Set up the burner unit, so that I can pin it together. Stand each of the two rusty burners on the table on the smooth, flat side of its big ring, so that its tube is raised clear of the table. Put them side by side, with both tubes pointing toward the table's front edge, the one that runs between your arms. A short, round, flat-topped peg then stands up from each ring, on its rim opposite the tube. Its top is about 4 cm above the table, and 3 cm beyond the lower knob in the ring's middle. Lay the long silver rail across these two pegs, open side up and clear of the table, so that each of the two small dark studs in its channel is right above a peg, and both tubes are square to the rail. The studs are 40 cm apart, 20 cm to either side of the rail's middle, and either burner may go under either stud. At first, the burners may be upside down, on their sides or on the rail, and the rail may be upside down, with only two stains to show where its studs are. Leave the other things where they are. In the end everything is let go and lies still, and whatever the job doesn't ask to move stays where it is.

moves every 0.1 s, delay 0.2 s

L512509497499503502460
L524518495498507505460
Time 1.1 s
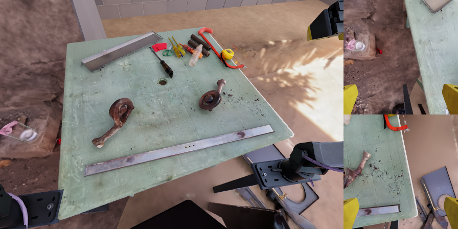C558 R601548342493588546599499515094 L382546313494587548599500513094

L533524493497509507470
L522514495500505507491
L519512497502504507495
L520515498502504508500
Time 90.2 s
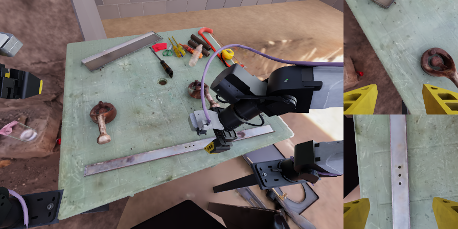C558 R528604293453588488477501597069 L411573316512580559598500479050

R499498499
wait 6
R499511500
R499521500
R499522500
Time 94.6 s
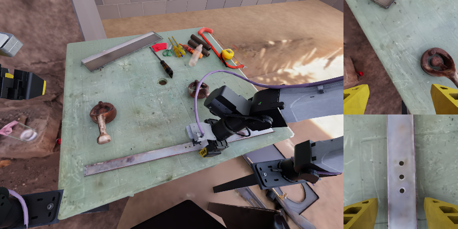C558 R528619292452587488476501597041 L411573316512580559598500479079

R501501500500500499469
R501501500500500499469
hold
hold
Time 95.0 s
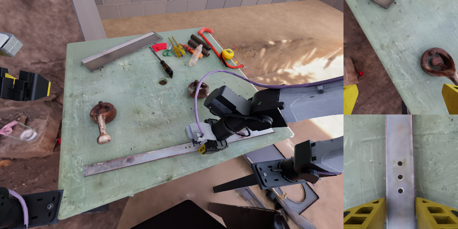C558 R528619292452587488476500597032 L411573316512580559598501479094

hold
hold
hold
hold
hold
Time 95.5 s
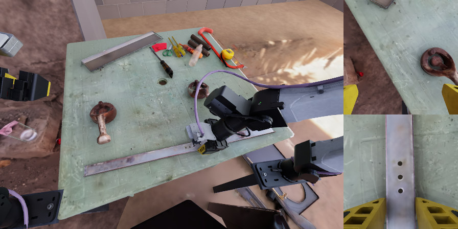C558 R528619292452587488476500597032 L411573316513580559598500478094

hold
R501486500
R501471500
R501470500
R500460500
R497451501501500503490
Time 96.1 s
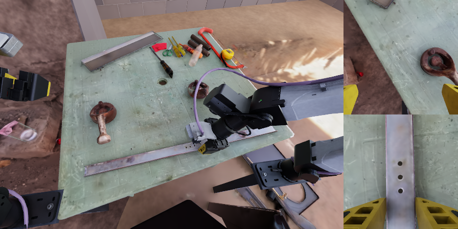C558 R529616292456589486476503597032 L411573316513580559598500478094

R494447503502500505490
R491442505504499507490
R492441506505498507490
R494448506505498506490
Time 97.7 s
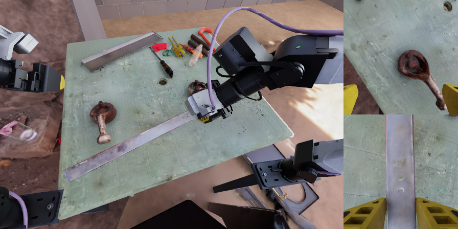C558 R521590310444583505452463579032 L421576320535581547594473477094

R470471536524483524490 L544489516493504470500
R470470534524482525490 L545488516493505470500
R469467534523482527490 L545487516493505470500
R469465533523481528490 L545486516494505470500
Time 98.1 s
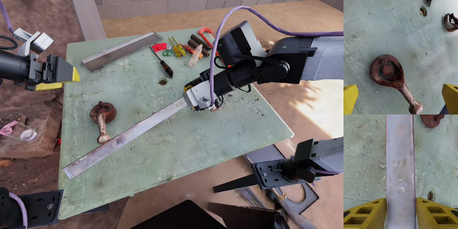C558 R515589322432572511448441561032 L433577324559572537581444481094

R469463533523481529490 L544485516494505470500
R470461532524481530490 L544486516494505470500
R471460530523481530490 L543489514492505470500
R472458530523481531490 L543492513491506470500
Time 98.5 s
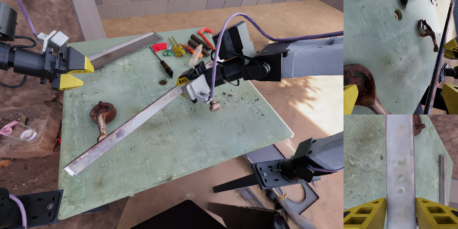C558 R509589331421560510451427547032 L442576329575559531565426484094

R473455530523481532490 L542493512490506470500
R472450531524481533490 L541491512491506470500
R477446523521485528490 L530490508495505478500
R480443521521486528490 L528487507496505479500
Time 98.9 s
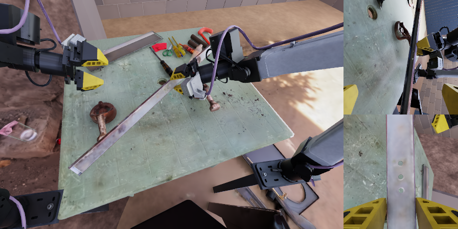C558 R503592340410544504460414532032 L454576334589539524542410491094

R483444518519487526490 L525485507498505480500
R484450519518487525490 L526490506497505481500
R490457515515490520490 L519493503497504486500
R492459511513492518490 L516491502499504488500
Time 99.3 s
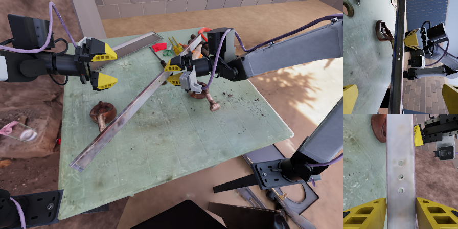C558 R497587347404527498473406519032 L461576337595522520524403496094

R493459510512492517490 L514489502500503489500
R493460511511493517490 L515493501500503490500
R495462512511494516490 L514498499498503491500
R497464511510495514490 L513498499498503492500
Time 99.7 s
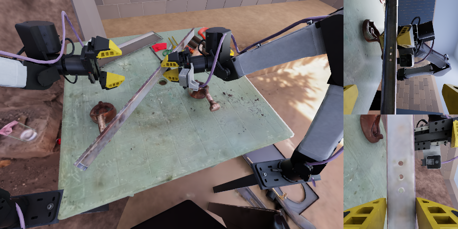C558 R494585350402517492482402512032 L465574339598512519512401499094

R497464511510495514490 L512498499499503492500
R497464511510495514490 L512497499499503492500
R498466509509496512490 L510498498500503493500
R500469507508497510490 L507498497501502495500
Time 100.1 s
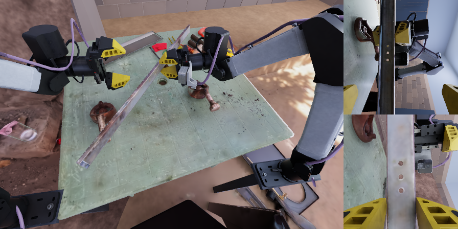C558 R492584352401510489489401508032 L468574340598505517505400502094

R502469504507498508490 L505497497501502497500
R502470504507499508490 L504498496
R502471505506499507490 L504500496
R502472506506499507490 L504501496
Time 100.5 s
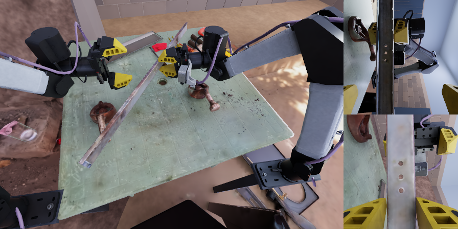C558 R492583353401507486492401507032 L470574341599501516501400502094

R502472506506500507490 L504501496
R502473506506500507490 L504501496
R502474506506500507490 L504501497
R502474506506500507490 L504501496
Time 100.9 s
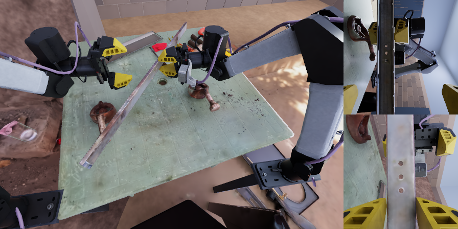C558 R492582353401506486493400507032 L470573341599501516501400503094

R502474506506500506490 L503502497
R502475506506500506490 L503503498
R503475506506500506490 L502503498
R503475506506500506490 L502503498
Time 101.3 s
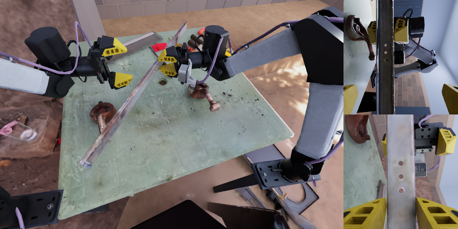C558 R491582353401506486493400506032 L470573340599501516500400502094

R502475506506500506490 L502503498
R502475506506500506490 L502503498
R502475506506500506490 L502503498
R502475506506500506490 L502503498
R502475506506500506490 L502504498
R502477506506500506490 L501503499
R502481503504500505490
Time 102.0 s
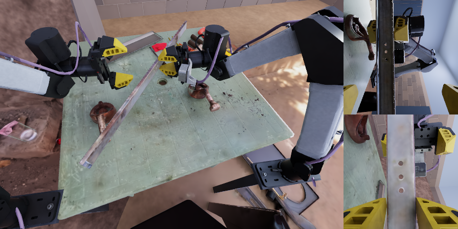C558 R492581353401505486494400505032 L470573340599500515500400501094

R501488500503500503490
R500491499
R500493499
R500493499
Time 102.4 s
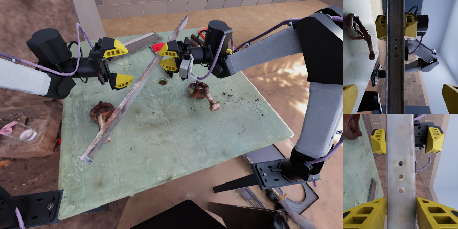C558 R492578354401502486498400502032 L471574340599500515500400502094

R500493499
R500493499 L512501502
R500493500 L523500503
R500493499 L521499503
R500494499 L522495507
R500494500 L518493511502496500500
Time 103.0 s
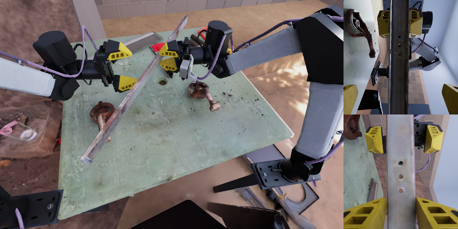C558 R492578354401502486498400502032 L476576338599501511501400503094

R500494499 L518494513501496500500
R500494499 L518496511501496500500
R500494500 L516497510500497500500
R500494500 L512498510500497500500
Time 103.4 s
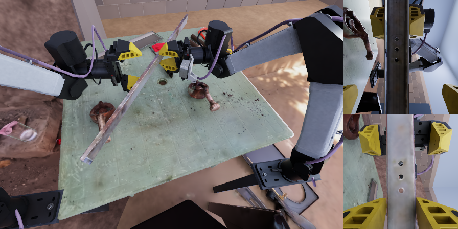C558 R492578354401502486498400502032 L481574339599500512500400501094

R500494499 L510497511500497500500
R500494499 L508496510500497500500
R500494500 L509495509
R500494500 L509496508
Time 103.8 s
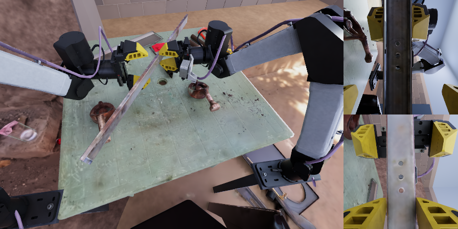C558 R492578354401502486498400502032 L485575340599500512500400501094

R500494500 L509496508
R500494499 L506497508
R500494499 L503497508
R500494500 L501497508
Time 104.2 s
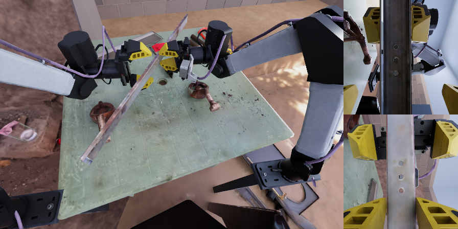C558 R492578354401502486498400502032 L488575340599500512500400501094

R500494499 L501497507
R500494499 L501497506
R500494500 L500499504
R500494499 L500499503
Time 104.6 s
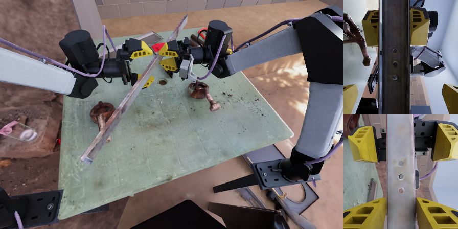C558 R492578354401502486498400502032 L488574341599500513500400501094

R500494499 L500499502
R500494500 L500499502
R500494499 L500499502
R500494499 L500499502
R500494499 L500499502
R500494499 L500499502
R500494500
R500494500
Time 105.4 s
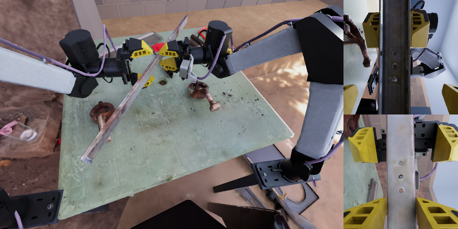C558 R492578354401502486498400502032 L488574342599500514500400501094

R500495499
R500495500
R500495500
R500495500
R500495500
R500495500
R500495500
R500495499
R500495499
R500495500
R500496499
R500497500
R500497500
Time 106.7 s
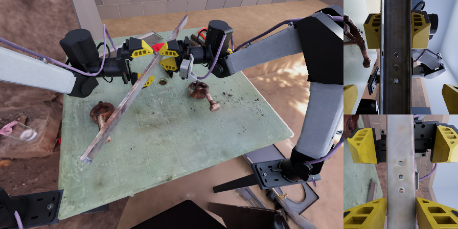C558 R492577354401502486498400502032 L488574342599500514500400502094

R500497500 L500499500500500500460
R500497500 L500499500500500500460
R500497500 L500499500500500500460
R500497500 L500499500500500500460
R500497500 L500500500500500500460
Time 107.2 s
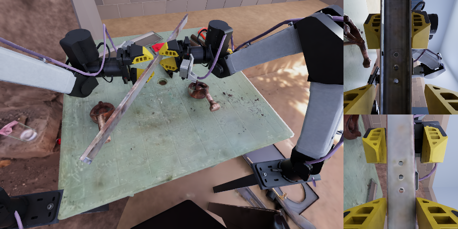C558 R492577354401502486498400501032 L488574342599500514500400501046

L500498499501500500469
L500498499501500500469
L500498500501500500469
L500498500
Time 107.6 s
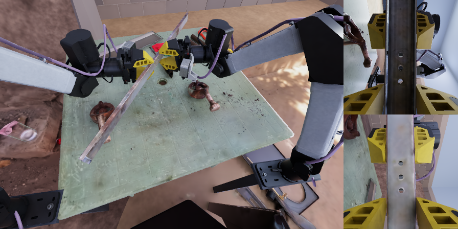C558 R492576354401501486499400501032 L488574342599501514501400502032

L500498500
L500498499
L500498500
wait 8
R500500500499500500540
R500501500499500500540
R500501500499500500536
R500508500498500499506 L500495499
R500513500497500498500 L500494499
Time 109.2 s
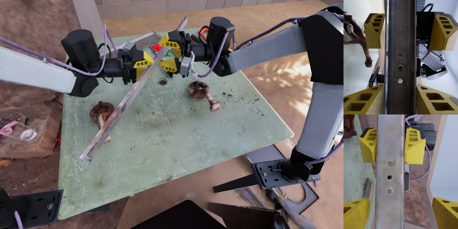C558 R492573354401500486500400499071 L488576342599502514502400503032

R499514500497500497500 L500494499
R500514500497500497500 L500494499
R500514500497500497500 L500494499
R515514502497500497500 L499494499
R529514504497500497500 L499494499
R532516504496500497500 L500496499
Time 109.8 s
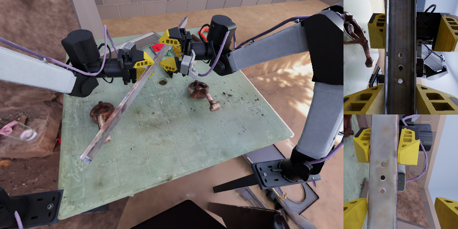C558 R492572354401499486501400498074 L488575342599502514502400503032

R539518504494501497500 L500497499
R540521500492501496500 L500497499
R537525495486502495500 L499497499
R535523494483504494500 L499497499
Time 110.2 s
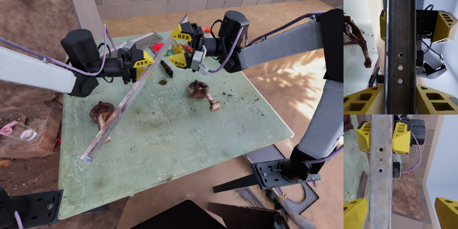C558 R502570357401499489502400497074 L488575342599501514501400502032

R528522493478507494500 L498500499504504506490
R524522492474509493500 L496503499507508512490
R522525493470511492500 L496504498510511518490
R522528496468513491500 L493501496512514520490
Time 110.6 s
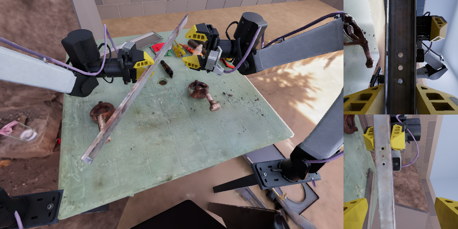C558 R513568355400500494500400508074 L489577342599506513506400500032

R522531498466515491500 L491500493513515521490
R523533499465516491500 L490503488513517521490
R523534499465516491500 L489507484512517521490
R523535499465517492500 L488513482510518522490
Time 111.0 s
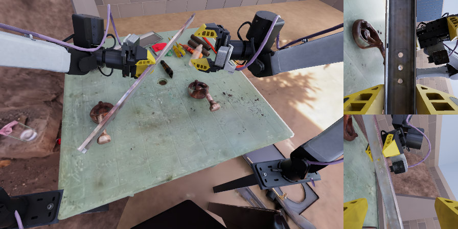C558 R520566352400503506498404528074 L488577346597525505525405484032

R524535499465517492500 L487520484509517522490
R524537498464517492500 L487527485508516523490
R525537498464518492500 L487531483507515523490
R525538497464518492500 L487529483507515523490
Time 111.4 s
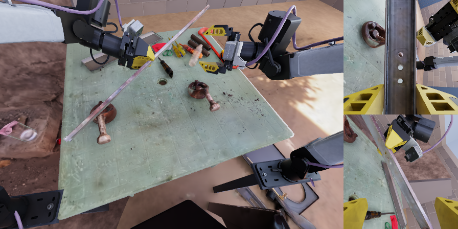C558 R525565351402508517501412547074 L487574346591541500538415464032

R525540496464518492500 L488523484509515521490
R525542495464518493500 L490519485511516520490
R526543495464519493500 L491517485511516519490
R527543494464519493500 L491517486512516518490
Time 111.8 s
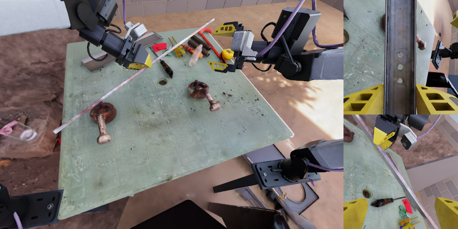C558 R533564349407517532509425566074 L483580346579562498551434445032

R527542494464519493500 L491518488512515517490
R527542494464520493500 L491518489513515517490
R527542494465520493500 L491517491514515516490
R528539494466521494500 L492515492515515515490
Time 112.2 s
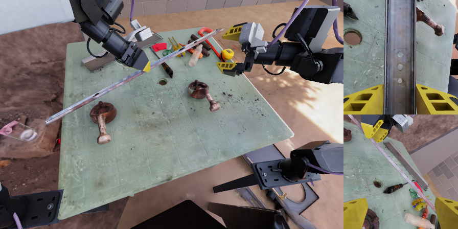C558 R539564347412526541519440578074 L482583346568573500552452429032

R528535494468521494500 L492513493516514514490
R528531494469521495500 L492511493516514513490
R527528495470522495500 L492510493517514512490
R528527495471522495500 L494504495519513510490
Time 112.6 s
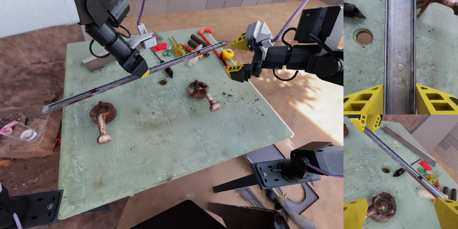C558 R546568345422539549532459585074 L480588346556583506547474416032

R528527494472523495500 L496502496517511506490
R529527493472523495500 L498503498515509503490
R530527492472523495500 L499511499510506501490
R530526492473524495500 L500518499506504500490
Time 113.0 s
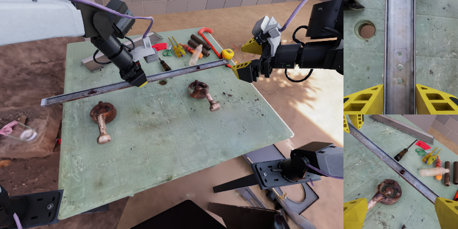C558 R553567343433550555549474583074 L478595345546588512538493408032

R530526491474524494500 L502520497503502499490
R530526490475524494500 L503518497502501498490
R523525492479518495500 L504510496501501497490
R522524492481517495500 L504506496
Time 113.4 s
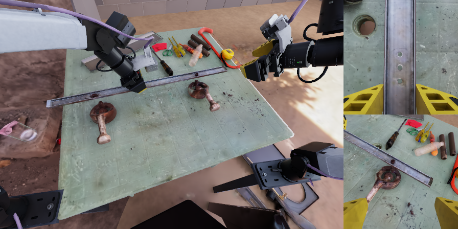C558 R561568341448562559568489572074 L477603345545588517535500406032

R521523493482516495500 L504503495
R520521493483516495500 L503504494
R516519495486512495500 L502504492497501499490
R514520496487510495500 L501504491497501499490
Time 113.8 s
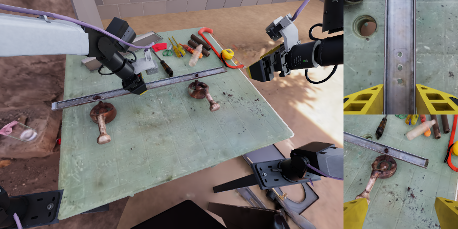C558 R565569340457569558577495563074 L478605346546587519535502406032

R513520496487509496500 L501503491496501499490
R513519496487510496500 L501503491496501499490
R513518496487509496500 L501503490496501499490
R512518496488509496500 L501503490496501499490
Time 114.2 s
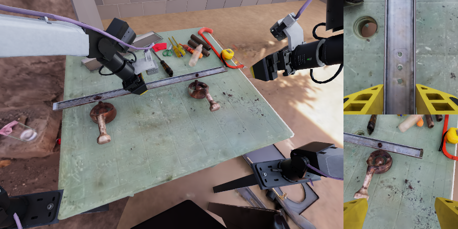C558 R568569339463573558583498556074 L478605347546586520534503406032

R512519497488508495500 L501503490496501499490
R509520498489506495500 L501503490496501500490
R507520499490504496500 L501503490496501500490
R505520499491502496500 L501502490496501500490
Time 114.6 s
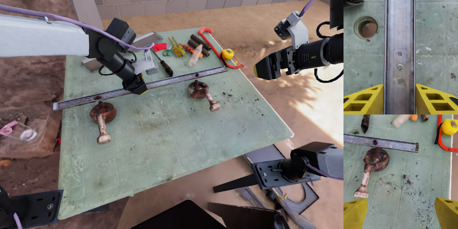C558 R571568338468575558587499549074 L478605347546586520534503406032

R504520500491502496500 L500502491496501500490
R503519500491501496500 L500502491496501500490
R503519500491501496500 L500502491496500500490
R503519500492501497500 L500502491496500499490
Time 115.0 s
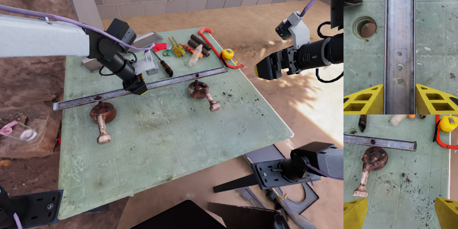C558 R571569337469576557588500548074 L478605346546586520534503406032

R503519500492501497500 L500502491496500499490
R503519500492501497500 L500502491496501499490
R502519500492501496500 L501500492497501499490
R502519500492500496500 L501500493497501499490
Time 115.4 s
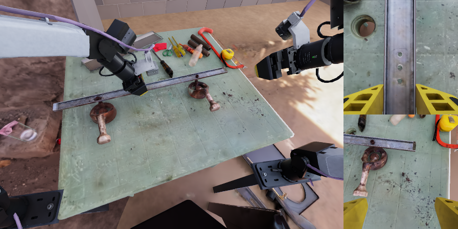C558 R572569337469576557588500548074 L478606346546587519534502406032

R502519500492500496500 L501500493497500499490
R502519500492500497500 L501500493497500499490
R502519500492500497500 L501500493497500499490
R502519500492500497500 L501500493497501499490
R502519500492500496500 L501500493497501499490
R502519500492500496500 L501499493497501499490
R502517500493500497500 L501500493497500499490
R502513499495500497500 L501500493497500499490
R502513499495500497500 L501499493497501499490
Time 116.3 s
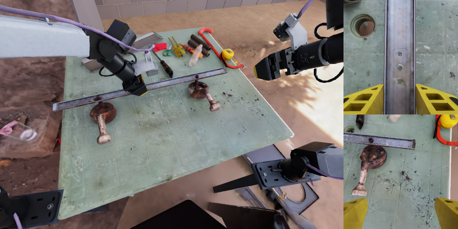C558 R572570338470578555588500547074 L478606346546587519534502406032

R502513499495500497500 L501499494497501499490
R502513499495500497500 L501499494497501499490
R502513499495500498500 L501499494497500499490
R502513499495500497500 L501499494497500499490
R501513499495500497500 L501499494497500499490
R501513499495500497500 L502499493496500499490
R501513499495500498500 L503500493496500499490
R501513499495500498500 L504501493495499499490
R501513499495500498500 L505502493495499500490
R501513499495500498500 L504503493495499500490
R501513499495500498500 L504505494496499500490
R501513499495500498500 L503506496496499499490
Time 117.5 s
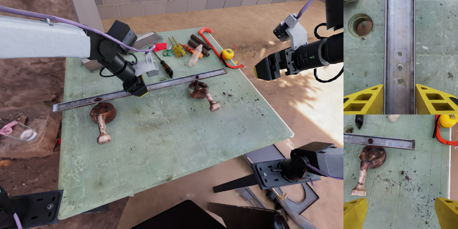C558 R572570338471578556588500547074 L479606345546587518534501406032

R501513499495500498500 L502508497496499499490
R501512499495500498500 L501509498497500500490
R501510498496500498500 L501509498497500500490
R502508498497500498500 L501509498497500500490
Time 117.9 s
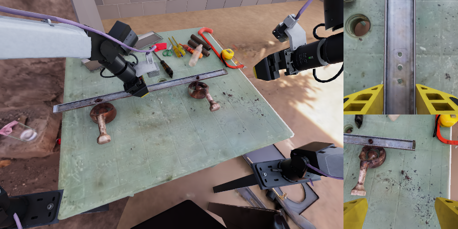C558 R572571338471579554588500547074 L479606345546587518535501406032

R501505498 L501509497497500500490
R501505498 L501509497497500500490
R501505499 L501509498497500500490
R501505499 L501509498497500500490
R501505499 L501510497497500500490
R501505499 L501509497497500500490
R501504499 L501509497497500500490
R501504499 L501510497496500500490
R501504499 L501510497496500500490
R501503499 L501509497497500500490
